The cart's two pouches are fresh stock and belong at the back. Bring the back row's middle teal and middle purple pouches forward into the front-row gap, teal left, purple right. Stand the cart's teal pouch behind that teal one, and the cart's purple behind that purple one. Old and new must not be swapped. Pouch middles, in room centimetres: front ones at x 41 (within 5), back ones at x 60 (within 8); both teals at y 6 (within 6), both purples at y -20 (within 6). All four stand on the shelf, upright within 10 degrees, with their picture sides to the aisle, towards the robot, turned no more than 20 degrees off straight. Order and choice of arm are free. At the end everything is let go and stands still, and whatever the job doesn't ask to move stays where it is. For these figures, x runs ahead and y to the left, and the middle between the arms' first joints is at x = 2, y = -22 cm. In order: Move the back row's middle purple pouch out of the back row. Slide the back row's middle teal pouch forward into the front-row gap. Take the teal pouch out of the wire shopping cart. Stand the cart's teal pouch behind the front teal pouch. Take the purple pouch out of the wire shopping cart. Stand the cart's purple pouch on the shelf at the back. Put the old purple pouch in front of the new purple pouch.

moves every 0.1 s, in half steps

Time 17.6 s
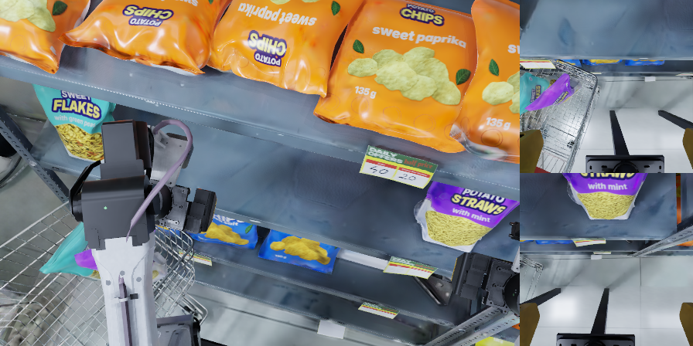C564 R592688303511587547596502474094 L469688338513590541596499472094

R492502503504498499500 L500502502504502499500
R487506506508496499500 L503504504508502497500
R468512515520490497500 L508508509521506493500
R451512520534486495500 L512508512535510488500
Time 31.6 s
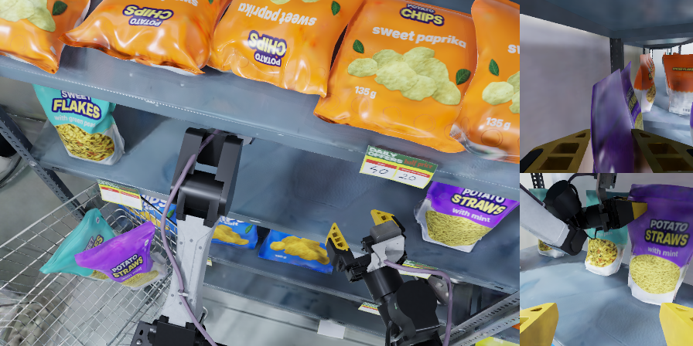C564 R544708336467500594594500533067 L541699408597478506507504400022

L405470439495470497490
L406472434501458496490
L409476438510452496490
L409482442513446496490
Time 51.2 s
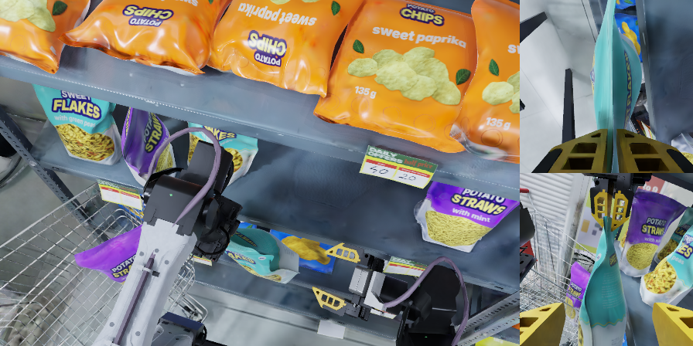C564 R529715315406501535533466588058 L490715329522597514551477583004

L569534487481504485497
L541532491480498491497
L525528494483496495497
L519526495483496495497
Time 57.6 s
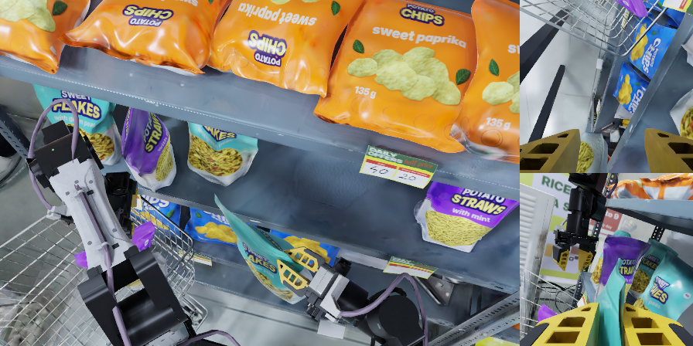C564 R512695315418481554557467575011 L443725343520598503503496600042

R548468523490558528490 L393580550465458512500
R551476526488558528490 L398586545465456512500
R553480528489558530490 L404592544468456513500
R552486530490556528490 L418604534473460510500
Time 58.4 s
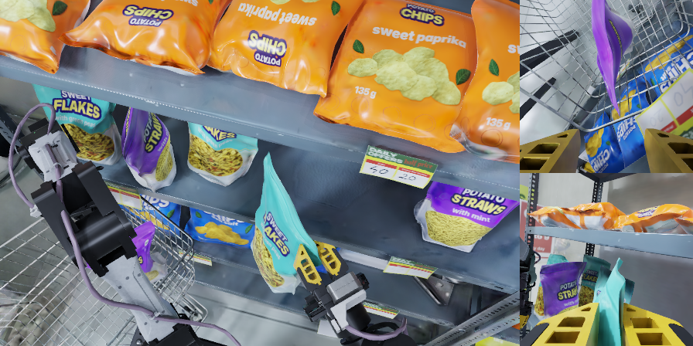C564 R520683317451464579587484546011 L420756358512599490472513595042

R515514516492514503490 L485630484484474499500
R506514511492508501490 L493602479486478498500
R501516508494504501490 L496576478488482498500
R499514506494504501490 L498546476489486498500
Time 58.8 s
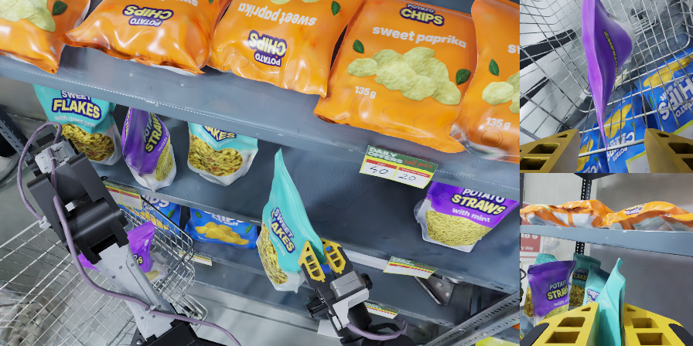C564 R523684318457464583590486541011 L418772359512599488465515592042

R497514507 L498532478489490498500
R499512504 L502526477489492498500
R500508502 L502524477489492498500
R500506500 L502524477489492498500
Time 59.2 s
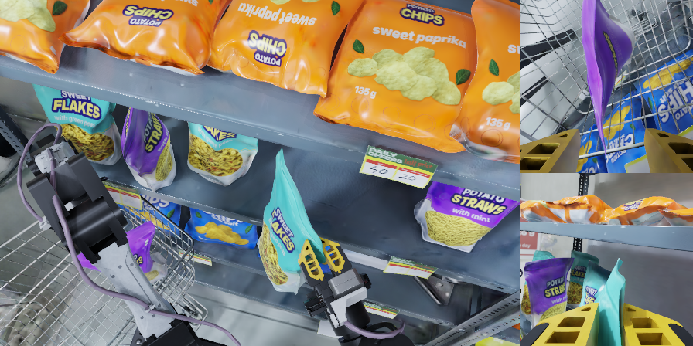C564 R523685319458466584591486539011 L418773359512598488463516592042

R498506500 L503524479491492497500
R498504500 L501520482491494497500
L500512488496496499500
L499504496
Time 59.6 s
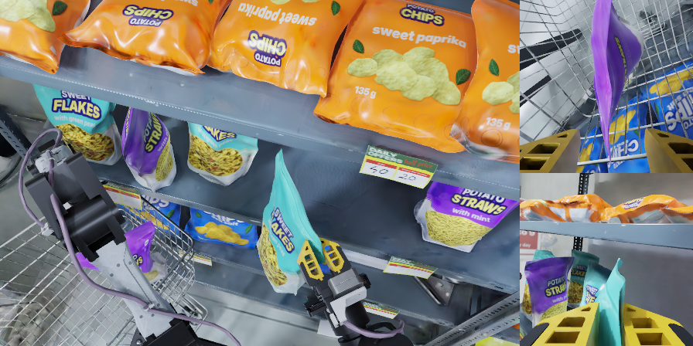C564 R522685319458466584591487540011 L418775356514598485461520590042

hold
hold
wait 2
R500502510 L500510498
R502504522502502498490 L501522496
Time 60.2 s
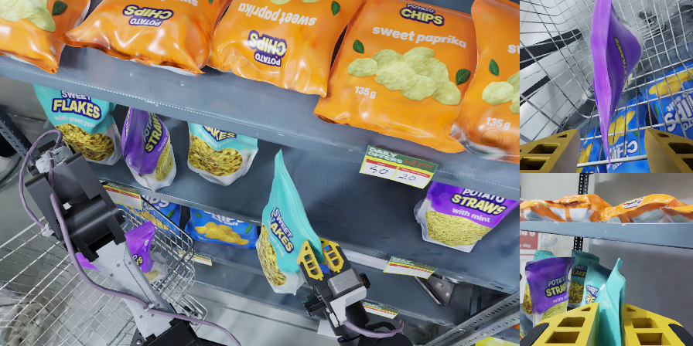C564 R522685320458466584591487540011 L418776357513598485461519590042

R502508550502506498490 L504544489
R504512572502512498490 L509564482
R500512587501512496490 L513574480
R499502591504512497490 L513574480
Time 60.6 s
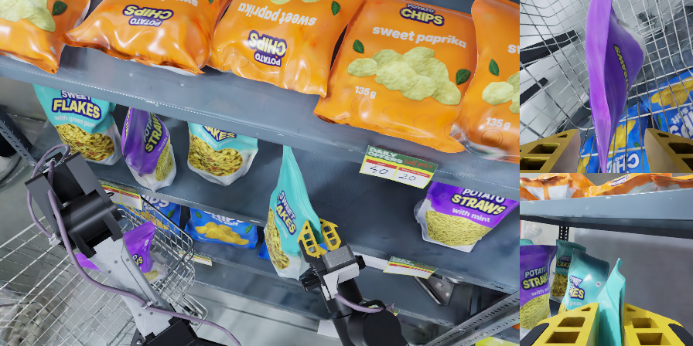C564 R524692331465469588594485532011 L419787355513598486460518590042

R499484593508512501490 L510558486
R499476593511510502490 L508542489
R501480595510512500490 L505522493500500498460
R503486595510512500490 L504510497500500500460
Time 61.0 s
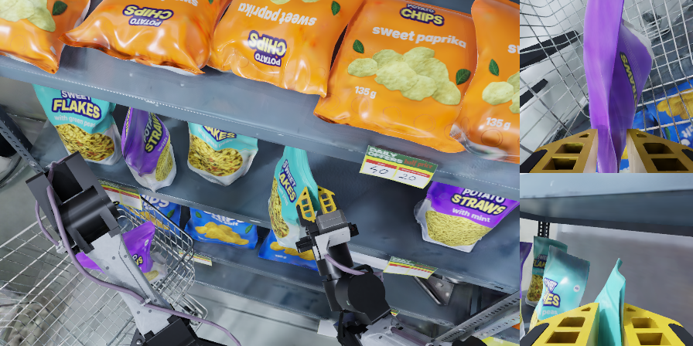C564 R524694347472468591596485524011 L420793352514598484460520590012

R504488597510514498490 L502504500500500498483
R504488597510514498490 L497504509
R502486597510510498490 L498504511
R502484597512506498490 L498504511
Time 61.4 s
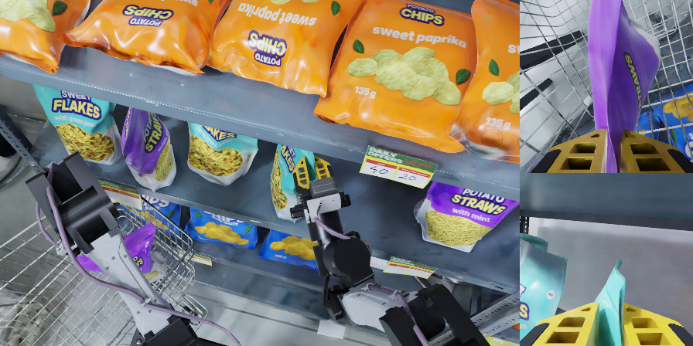C564 R524696362479467592597484517011 L421793351515597483461522589005

R496482598512498500490 L498504511
R489482597514492500490 L498504512
R479480595516480501490 L496504513
R471478594517470503490 L496504515506500501496
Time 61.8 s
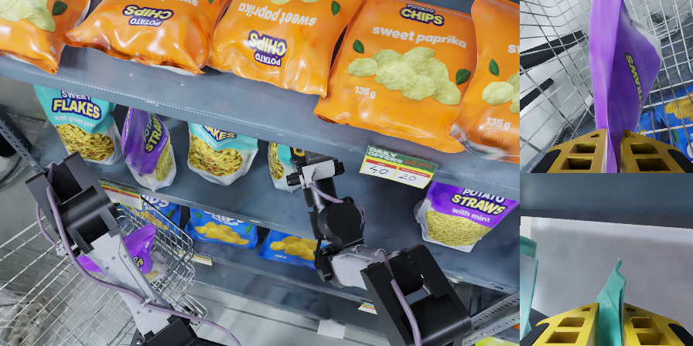C564 R523698379476464590597484519011 L421793351515597482461522589005

R462478591517458503490 L496496513506500501496
R458480590517450505490 L496486513506500501496
R453482587515444504490 L496478513506500501496
R451482585515442504490 L494470513509500503496
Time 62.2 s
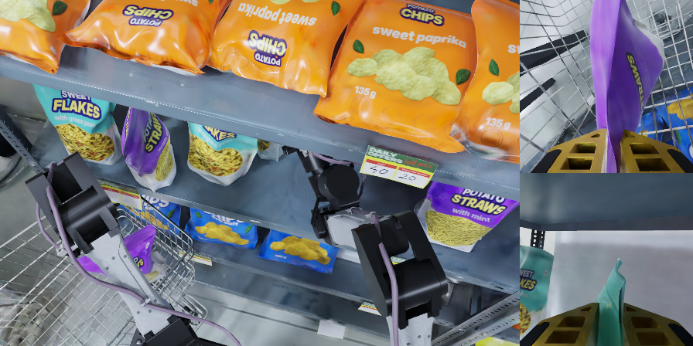C564 R517698395459456580591486539011 L421793350515597481461524589005

R455482574511442502490 L492470515509500503497
R460484567508442501490 L491472520509500503497
R469484558504444497490 L490472524511500504497
R478486552501446496490 L488472526511500504497
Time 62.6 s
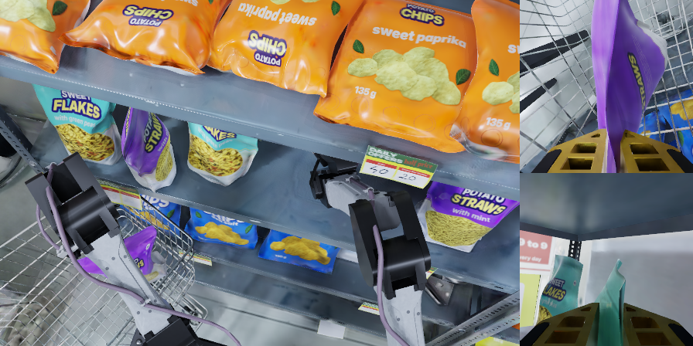C564 R509698406438453563575485564011 L421793349516597481461524589005

R486486541497448494490 L488472524511500504497
R493488534495448493490 L488472524511500504497
R498488527492448489490 L488474526511500504497
R502490522490450489490 L490476524511500504497
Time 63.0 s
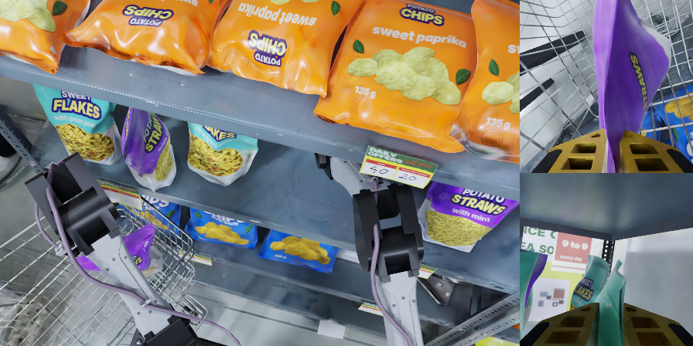C564 R505698411420458543553484583011 L420791351514597483460522589004

R505492517490456489490 L493484517509500503497
R509494517490464491490 L498492511
R512500514491476495490 L501498504
R516504514492488499490
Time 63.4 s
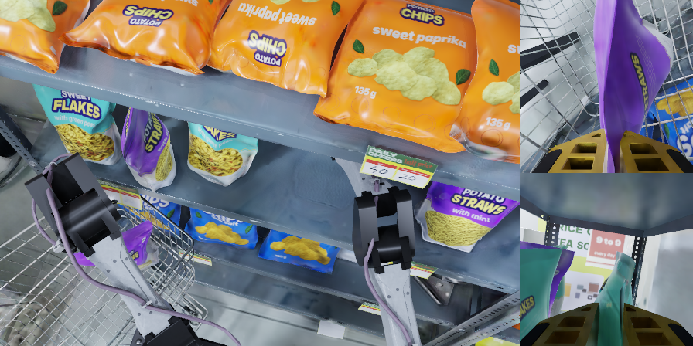C564 R504698412411463525533482593011 L420790352513598485460519590004

R519510515490498502490
R520514521490504504490
R522514523490506504490
R522514523490506504490
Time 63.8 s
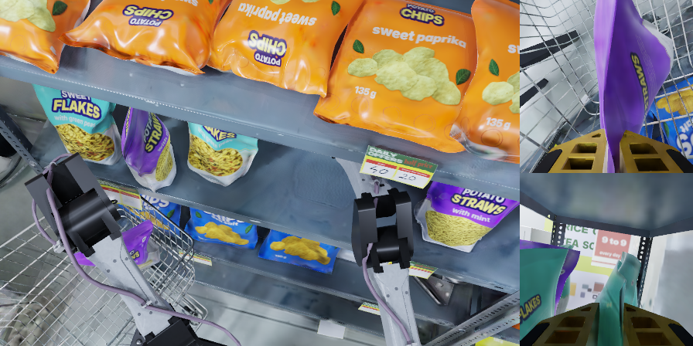C564 R504698411410463523531482593011 L420790352513598486460519590004

R522514523490508504490
R522514523490508504490
R522514523488508504490
R520514523488508504490
R520514523490506504490
R518514521490506504490
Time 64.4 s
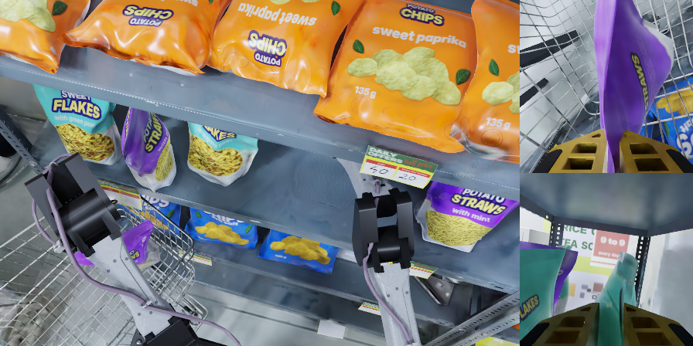C564 R505698412410463524532484593011 L420790352513598486460519590004

R513512516492506501491
R506514511
R501514506
R498514502
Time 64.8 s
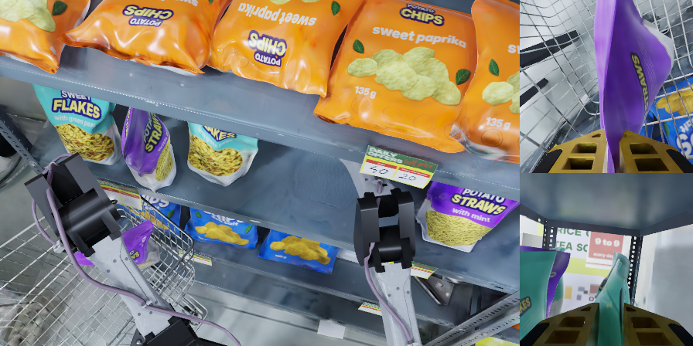C564 R507698414412462527535487593011 L420790352513598486460519590004

R496514501
R496512499
R495512497
R495512497
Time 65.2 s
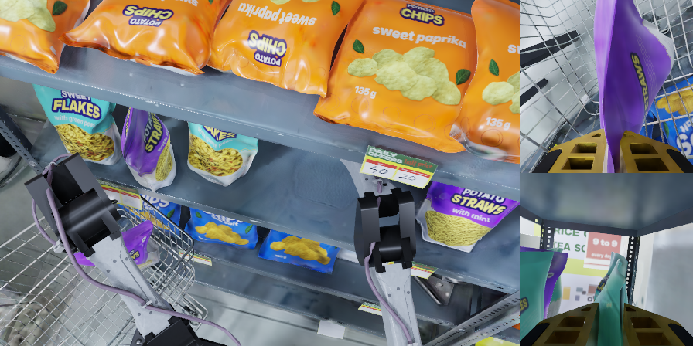C564 R507698414412461529536487593011 L420790352513598486460519590004

R495512495
R495512495
R495512495501496496536 L500488500
R495512495501496496536 L500476498
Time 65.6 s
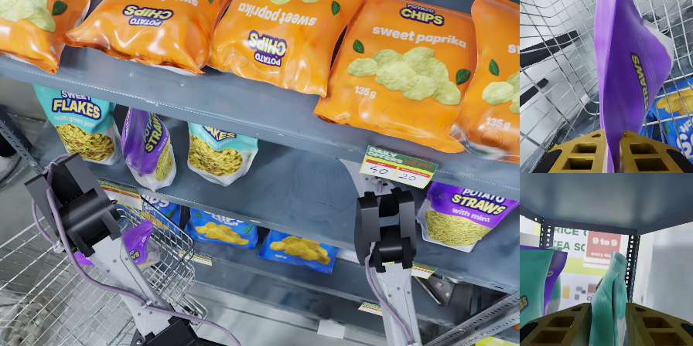C564 R507698414412462528536487593033 L420789352514598485460519590004

R495508495502496498524 L499444494500498498497
R495504497 L497416492
R507502495 L495392493504496499497
R517498493 L491382495507496503497
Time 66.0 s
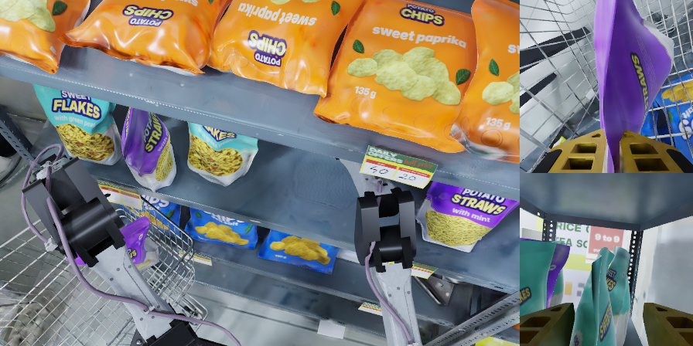C564 R507700414411464528534487593045 L420778350516597483459522588004

R548494484503502506500 L495378493507496503497
R571492478501502508500 L498378488507498505497
R580480469497506509507 L503380481505502505497
R577454461500508510507 L506378477503506508497
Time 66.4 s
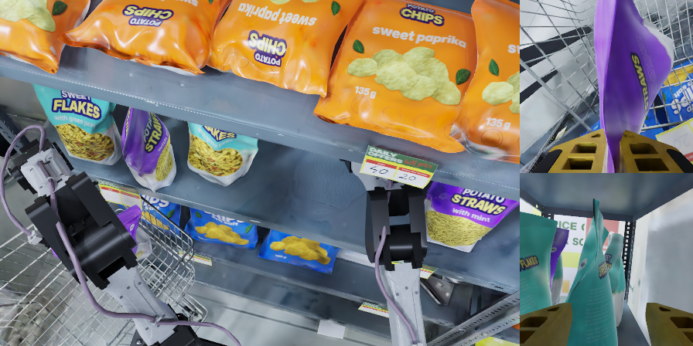C564 R519711412413463532538490592050 L421754346515598486456519588004

R533450444499516508500 L505376471504510512497
R491462433495524507500 L505376469503512516497
R468476426492534503500 L513382467503516516497
R455482422498538502500 L523392466503520516497
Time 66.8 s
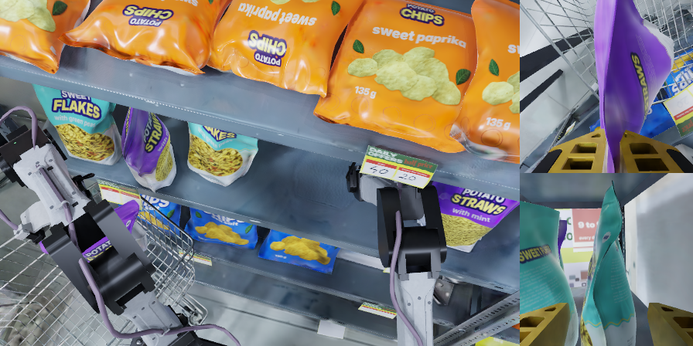C564 R521716402416469545546503589051 L424735341511599488459516590004

R464474417502538498500 L547414468504528512497
R484468413503536495500 L567428473503534508497
R511452405507530491500 L596450478504542499497
R526442397508524489500 L616466477503546493497
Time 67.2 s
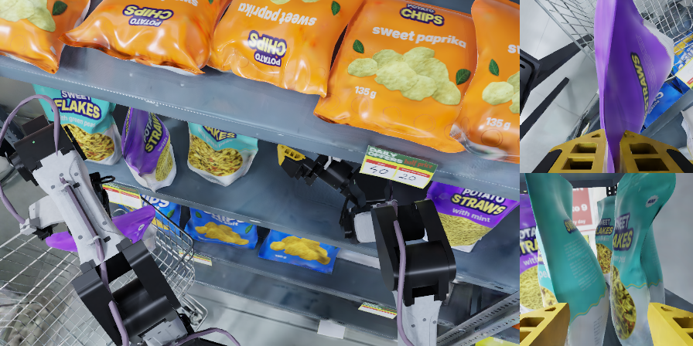C564 R518722383422481560559508580051 L436718335504600492474509596004

R534440387508516487500 L628488475502548488497
R538444382506512485500 L635502472501546482497
R535452381503508483500 L634524474500544478497
R539456380503506483500 L631538473498542474497
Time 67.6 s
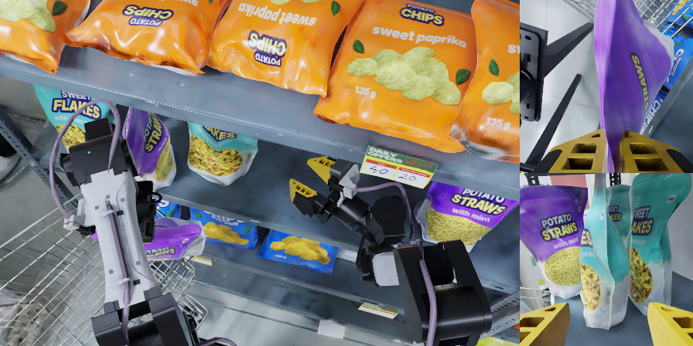C564 R523720362424492564564508577051 L457716331508600494502506600004

R527464380508496485505 L629560471495538470497
R513474380512488484505 L627574473495534466497
R491494382512476486500 L617574475493528467497
R475506383514468488500 L611568472491524467497
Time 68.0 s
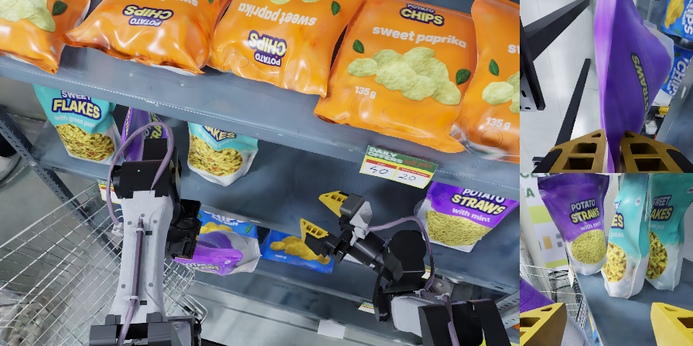C564 R526721343421499561561504579056 L475726327519598493525503597004

R461516385516458489500 L585552476490516473497
R450522382518452489500 L566536479491510479497
R447520389521450491500 L542522485490504485497
R446520393519450493500 L526516488490502489498
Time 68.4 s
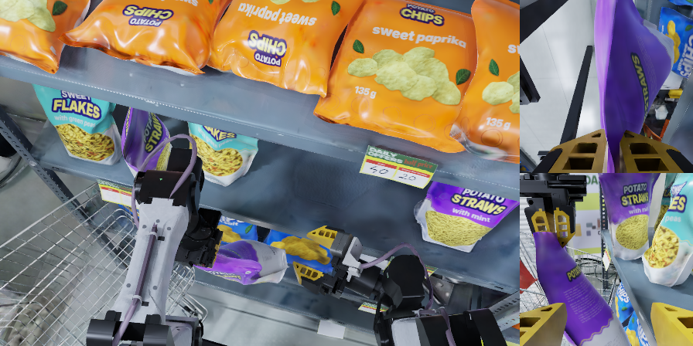C564 R522726328411502546546499589056 L482731325525596490531501595004

R457514420515462495500 L519514491492500491498
R468510440512470496500 L519514491493500493498
R480498465510482498500 L519512491493500493498
R487492480510488500500 L517512491491500493498
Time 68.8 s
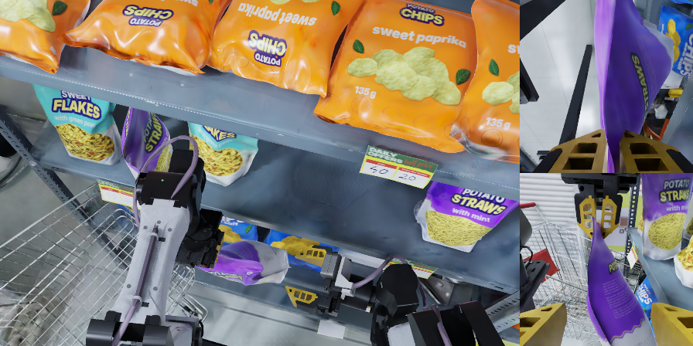C564 R518730318405502532532494595056 L483731325525596490531501595004

R490490487508492501500 L515510493491500493498
R490490489506494501500 L512508496493500495498
R490488489506494501500 L508506497495500497498
R490488491504494501500 L504504497
